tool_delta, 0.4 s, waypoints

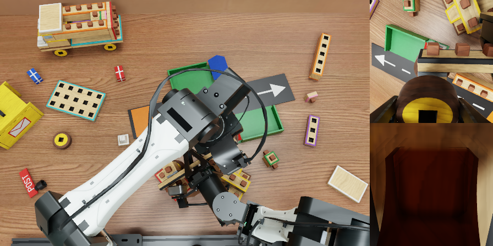R 14 759 195, -51 10 86, -36 -93 -11, 27. L 87 665 214, 34 93 16, -81 38 -45, 51. Camera 899, 0 94 34, 100 0 0

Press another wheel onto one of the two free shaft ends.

R499498500501500500473 L499502504499500499460
